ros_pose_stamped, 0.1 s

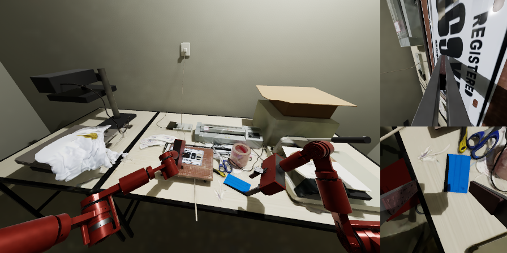R 479 -283 100, 21 37 -90, 87 -50 0, 94. L 724 38 69, 73 -23 -64, -61 19 -77, 0. Base. Camera 107 1 659, 85 0 -53, 0 -100 0
right_pose: {position: {x: 0.4794, y: -0.2833, z: 0.1004}, orientation: {x: -0.844, y: -0.489, z: -0.190, w: 0.112}}
right_gripper: {position: 0.0940}
left_pose: {position: {x: 0.7237, y: 0.0381, z: 0.0687}, orientation: {x: -0.538, y: 0.729, z: -0.343, w: 0.248}}
left_gripper: {position: 0.0000}
base: {forward: 0.0000, left: 0.0000, turn_left: 0.000}

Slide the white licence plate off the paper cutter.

right_pose: {position: {x: 0.4793, y: -0.2835, z: 0.1003}, orientation: {x: -0.844, y: -0.489, z: -0.190, w: 0.112}}
left_pose: {position: {x: 0.7241, y: 0.0389, z: 0.0658}, orientation: {x: -0.538, y: 0.728, z: -0.343, w: 0.249}}
base: {forward: -0.0002, left: 0.0002, turn_left: 0.000}
